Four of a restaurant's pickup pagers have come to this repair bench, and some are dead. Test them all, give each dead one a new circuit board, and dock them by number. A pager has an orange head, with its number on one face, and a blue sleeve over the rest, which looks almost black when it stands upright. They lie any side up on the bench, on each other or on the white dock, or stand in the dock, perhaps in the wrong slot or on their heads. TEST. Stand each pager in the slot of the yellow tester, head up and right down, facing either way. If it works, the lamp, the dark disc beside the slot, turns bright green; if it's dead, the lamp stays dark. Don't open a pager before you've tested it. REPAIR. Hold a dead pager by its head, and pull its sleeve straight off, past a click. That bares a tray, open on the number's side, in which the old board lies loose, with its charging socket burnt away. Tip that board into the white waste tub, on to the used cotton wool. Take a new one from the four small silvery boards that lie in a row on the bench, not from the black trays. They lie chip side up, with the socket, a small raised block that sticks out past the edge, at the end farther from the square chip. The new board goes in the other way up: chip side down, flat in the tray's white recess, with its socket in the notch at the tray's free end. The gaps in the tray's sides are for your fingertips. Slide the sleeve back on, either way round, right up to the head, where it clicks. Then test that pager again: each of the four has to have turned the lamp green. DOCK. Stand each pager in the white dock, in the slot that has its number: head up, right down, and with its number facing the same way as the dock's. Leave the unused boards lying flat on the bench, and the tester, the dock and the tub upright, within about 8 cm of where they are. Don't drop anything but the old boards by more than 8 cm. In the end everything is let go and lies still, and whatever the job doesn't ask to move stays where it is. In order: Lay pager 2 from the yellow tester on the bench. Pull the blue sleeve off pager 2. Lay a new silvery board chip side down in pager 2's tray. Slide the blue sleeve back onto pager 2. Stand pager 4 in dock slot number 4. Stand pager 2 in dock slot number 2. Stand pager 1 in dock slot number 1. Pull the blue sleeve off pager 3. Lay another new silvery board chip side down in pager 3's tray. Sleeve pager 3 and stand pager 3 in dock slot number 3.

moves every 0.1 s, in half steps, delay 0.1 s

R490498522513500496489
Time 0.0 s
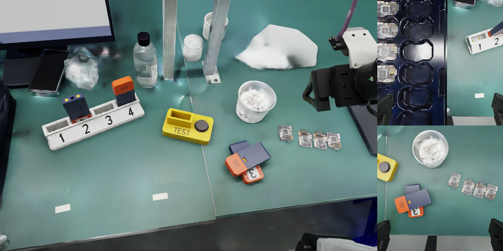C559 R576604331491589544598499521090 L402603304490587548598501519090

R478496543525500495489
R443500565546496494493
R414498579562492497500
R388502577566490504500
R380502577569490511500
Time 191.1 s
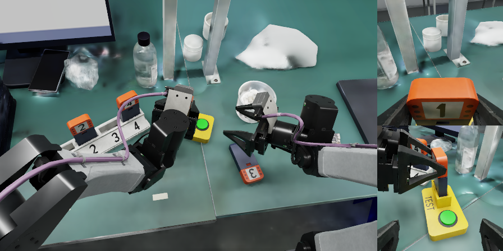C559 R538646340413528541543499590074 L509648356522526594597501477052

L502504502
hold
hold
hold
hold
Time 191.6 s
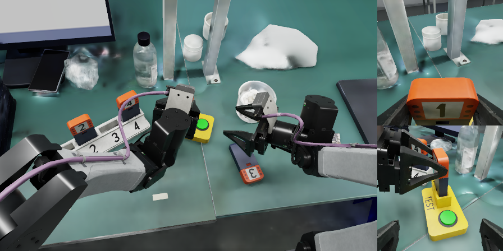C559 R538646340413528541543499590074 L510649356522527594597502477052

L500502502
L502500502498500500490
L503492505500500498490
L505482505503500496490
L506466503505500493490
L506448503508500489490
L504430503510500488490
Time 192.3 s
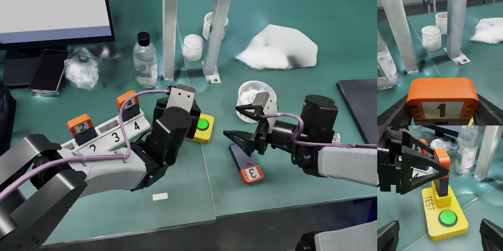C559 R538646340413528541543499590074 L510649356521528594597503477052

L502412502515500485490
L500396502517500483490
L500380500520500479490
L498370500521500477490
L494368499523500476490
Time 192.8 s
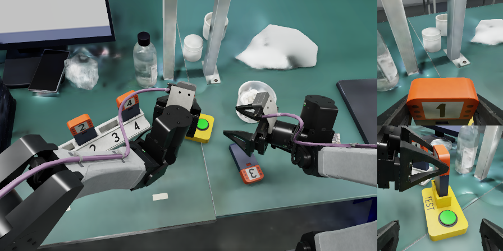C559 R538646340413528541543499590074 L510646356522527594597503477052

L470372486525498474490
L448378472526496472490
L404394449525492474490
L373412438522488478490
L333450426505466483490
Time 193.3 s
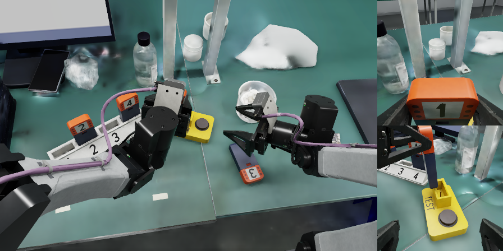C559 R538646340413528541543499590074 L502638350521522595598500478052

L310478420492448486490
L300480407490422488490
L290486395489404492490
L296476393501398496490
L301468389512396500490
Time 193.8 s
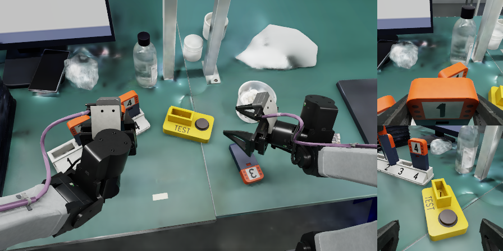C559 R538646340413528541543499590074 L463636333480530593598499521052

L335466406524412500490
L359468425531426500490
L404478470527456497490
L439484509522482494490
L450498527516492493490
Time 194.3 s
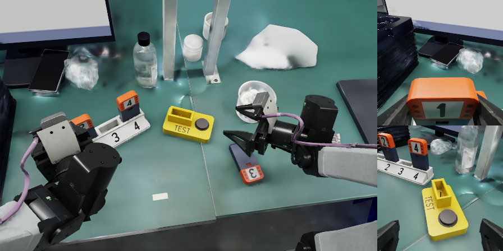C559 R538646340413528541543499590074 L443634323448521583584499554052

L458516531509496494490
L469536514499496494490
L476546500494496491490
L487536493496498487490
L489532492496498487490
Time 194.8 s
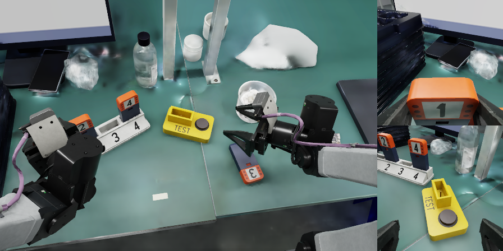C559 R538646340413528541543499590074 L436639327444522580582499558052

L491522492500498492490
L491512492501498494490
L491506494503496496490
L491502492503496494490
L491502492503496494490
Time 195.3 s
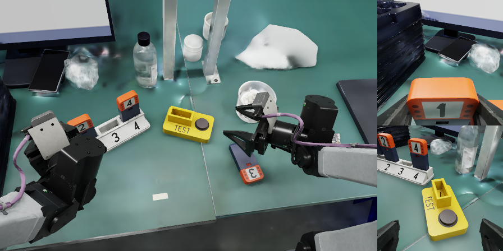C559 R538646340413528541543499590074 L436643327444525579582499558052

L491498494505496495490
L491496494505498497490
L491496494
L494492497
L500488502505500497490
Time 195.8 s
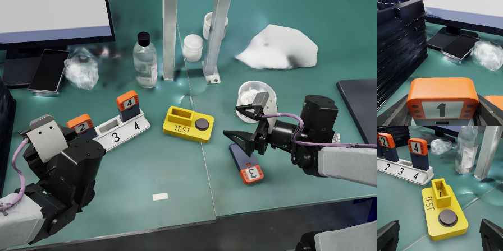C559 R538646340413528541543499590074 L435644326444526578581499559052

L502486502505500497490
L502490502
L502494502
hold
hold
